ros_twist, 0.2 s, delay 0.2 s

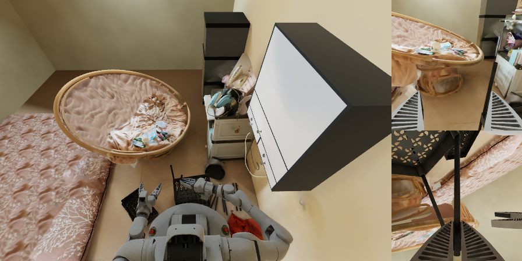R 438 51 507, 37 89 -27, -79 45 42, 11. L 402 253 551, 92 0 -39, 0 -100 0, 119. Camera -63 -28 1652, 65 -1 -76, -1 -100 1

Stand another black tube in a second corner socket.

right_twist: {linear: {x: -0.079, y: 0.046, z: 0.022}, angular: {x: -0.26, y: -0.41, z: -0.01}}
right_gripper: {position: 0.000}
left_twist: {linear: {x: 0.000, y: 0.000, z: 0.000}, angular: {x: 0.00, y: 0.00, z: 0.00}}
left_gripper: {position: 0.119}
